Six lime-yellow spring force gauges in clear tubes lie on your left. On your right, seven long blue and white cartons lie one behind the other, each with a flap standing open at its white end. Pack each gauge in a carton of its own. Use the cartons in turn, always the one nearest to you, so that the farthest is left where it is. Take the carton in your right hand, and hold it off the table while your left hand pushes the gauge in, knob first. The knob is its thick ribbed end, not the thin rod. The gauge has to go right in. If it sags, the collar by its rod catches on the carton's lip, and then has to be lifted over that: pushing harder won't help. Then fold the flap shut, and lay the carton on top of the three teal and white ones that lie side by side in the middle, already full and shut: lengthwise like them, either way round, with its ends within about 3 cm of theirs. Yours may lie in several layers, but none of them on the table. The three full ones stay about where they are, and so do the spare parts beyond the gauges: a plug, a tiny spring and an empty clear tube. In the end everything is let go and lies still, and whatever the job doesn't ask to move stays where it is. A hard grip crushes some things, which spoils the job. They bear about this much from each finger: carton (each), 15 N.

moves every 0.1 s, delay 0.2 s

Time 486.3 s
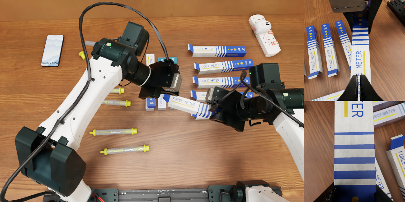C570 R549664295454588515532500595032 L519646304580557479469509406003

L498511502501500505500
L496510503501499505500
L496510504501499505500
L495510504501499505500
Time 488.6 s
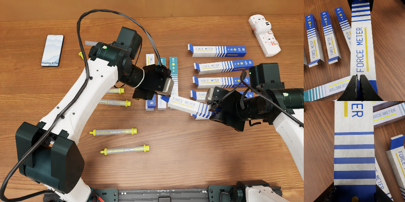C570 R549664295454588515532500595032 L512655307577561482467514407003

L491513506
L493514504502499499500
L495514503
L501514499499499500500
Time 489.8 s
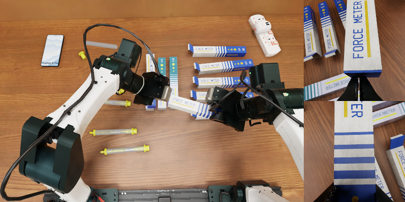C570 R549664295455588516532500595032 L513665307578561485468517407003

L491499503503502499500
L487499505504502498500
L481490506501500499500
L476482505498498500500
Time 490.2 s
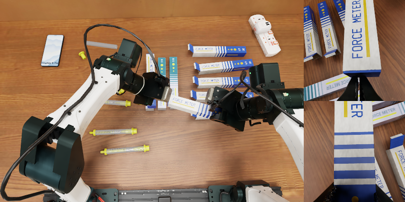C570 R549664295454588516532500595032 L512665308578561485467520408003

L485480507
L494482510504500498500
L499487507503501498500
L499488506503500498500
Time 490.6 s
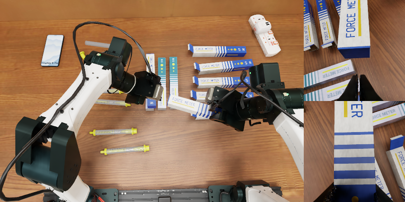C570 R549664295454587516532500595032 L506663307576562483468515407003

L500490507503500498500
L499491506
L499492505
L499495503
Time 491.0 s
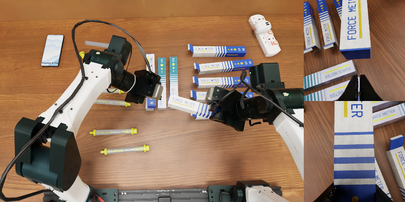C570 R549664295454587516532500595032 L506662308577562484467517407003

L500496501
L501498500
hold
hold
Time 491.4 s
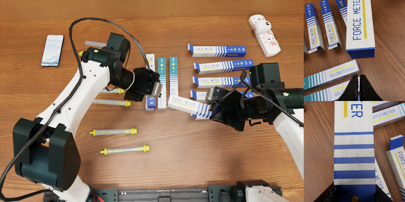C570 R549664295454587516532500595032 L506661309577562485467518407003

hold
R498501501500504500500 L496501501499499501514
R496501504500508500500 L491501501500498502514
R490501508499515500500 L480503502500496504526
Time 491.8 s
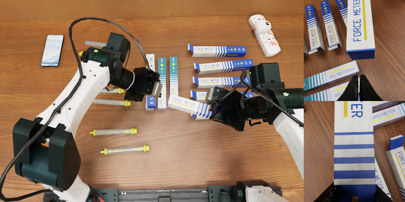C570 R549663296454587516532499595032 L506661309577562485467518407010

R484502509497520500500 L472505501501494506520
R480503511496525500500 L466507499502493508524
R480505512495529500500 L463508495502493510515
R481507513495531500500 L462507491502494511507
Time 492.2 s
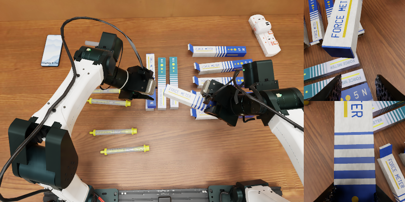C570 R541662303455585527547497588032 L498662311576564490474516405046

R482510514494532499500 L462508490502494511500
R483512516493533499500 L462510489501495511500
R484513519493533499500 L462511488500495511500
R484507524496534499500 L463511486500495512500
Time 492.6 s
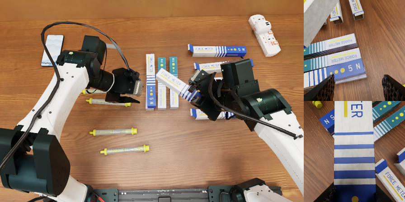C570 R533662307460585534565499576032 L488663310572569495480514403050

R482499528500534499500 L464510484500495512500
R481496529501533499500 L464509483500495512500
R483497529502533499500 L464510482500495512500
R483502530502533499500 L465511480499496512500
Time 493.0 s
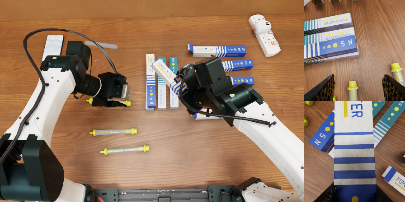C570 R523664313472587540585503553032 L475665307566575500486512402050

R482505529503533499500 L466512479498496511500
R483515529503533499500 L468511478498496511500
R484521527504532499500 L468511477498496511500
R493516520504525498500 L478509481498498509500
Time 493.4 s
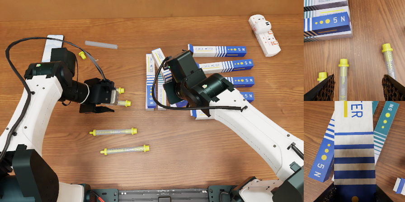C570 R515667320482588545595503531032 L467667303561579502491509401050

R496520516504524498500 L478509480498498509500
R496523516505523499500 L477510477497498509500
R497518513505518498500 L480509480497498508500
R502522507504513497500 L481508481497498508500
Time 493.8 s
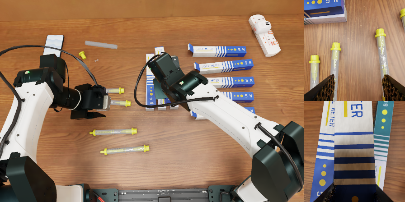C570 R510676325492588548599503510032 L460669299556583503495507400050

R503518507505509498500 L482509480497498508500
R504522504504506497500 L482509478496498508500
R508523497501505495500 L487507482497500507500
R510526493499504494500 L488507483497500506500
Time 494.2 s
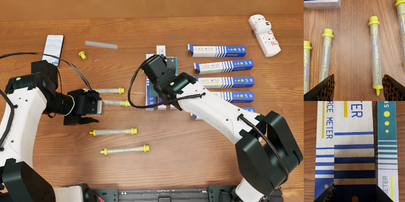C570 R508680329494586551600506501032 L454670296552585503499505400050

R509522495500503494500 L488507482497499506500
R508522495500502494500 L488507481497499506500
R509522494500502494500 L490506482497500506500
R509521494500502494500 L490506484497500506500
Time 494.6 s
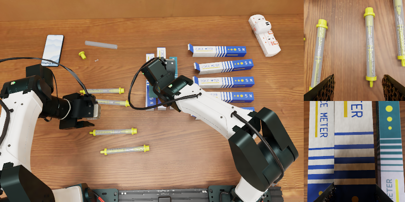C570 R508686328495586551600506500032 L451671293549587503500503400050

R509517494500502494500 L492506486498500505500
R508517495500502494500 L492506485498500505500
R508517495501502494500 L492506484497500505500
R509517494501502494500 L492505484497500505500
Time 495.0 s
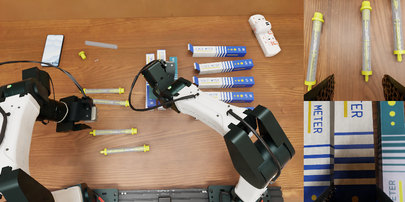C570 R508688328495586551600506500032 L449671291548588503501502400050

R510516493500502494500 L494505486497500504500
R509513494500502494500 L496505488498500504500
R508511495500502494500 L497505489498501504500
R508510495500502494500 L498505490498501504500
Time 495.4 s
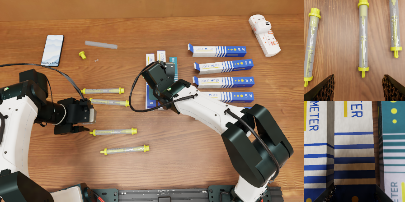C570 R508690328495586551600506500032 L448671290547588502502501400050

R508510495500502494500 L498505490498501503500
R508509495501502495500 L498504490498500503500
R507508495500502495500 L498503493499500503500
R505506497500502497500 L498502496
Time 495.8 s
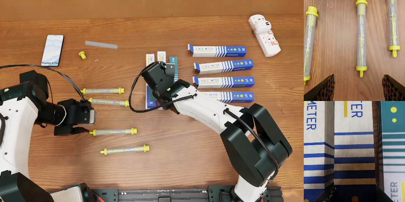C570 R509691327498586551600503499032 L448672288545589501502501400050

R503502499 L499502498
R502501499
R502501499
hold
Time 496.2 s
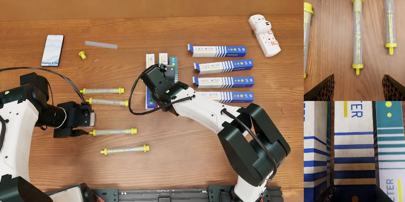C570 R510692327500586551600501498032 L447673287544590500501500400050

hold
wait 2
R500500499500499500514
hold
R499499500500499500496
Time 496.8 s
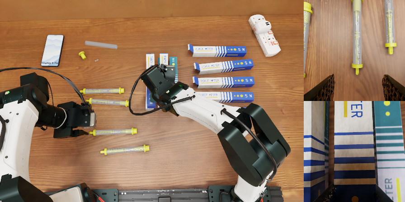C570 R510693327501586551600500497040 L447673287544590500501500400050

R498498501500499500495
R498498501
R498498501
R498498501
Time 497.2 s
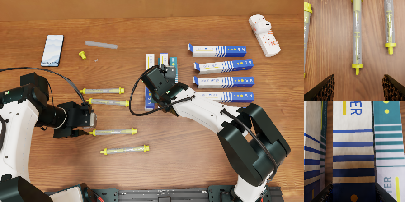C570 R510693327501586551600500497038 L447673287544590500501500400050

R498498501
R498498501
R498496501
R498493502
R497487502
R497481503
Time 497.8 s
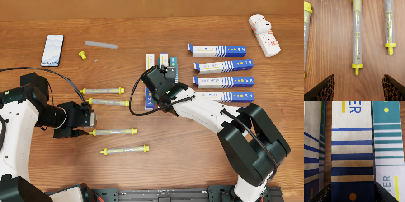C570 R511693326502587550600499498038 L447673287544590500502500400050

R496466504502500503500
R494452506504500504500
R492451508506500505500
R492446509507499506500
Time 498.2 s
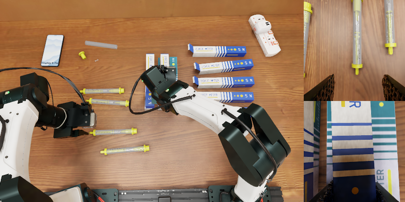C570 R512689325505588546600496498038 L447673287544590500502500400050

R495447506505498505500
R502456503504491504500
R506463503505485505500
R518475498504479504521
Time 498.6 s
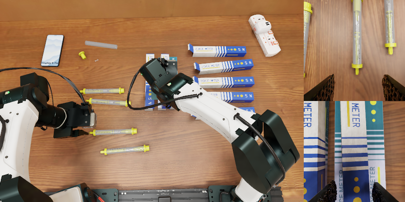C570 R512679325503588548600497501038 L447673287544590500502500400050

R531487492501476502521
R537495488499474500511
R534496486500471500500
R532495485500470501500
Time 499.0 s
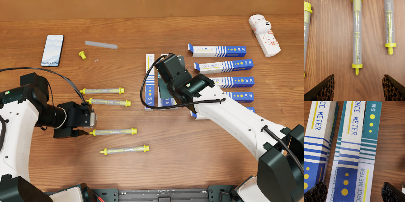C570 R520674324491587549598499520059 L447673287544590500502500400050

R532494484501469502500
R531494485501468502500
R530495484501468502500
R528495482501467502500
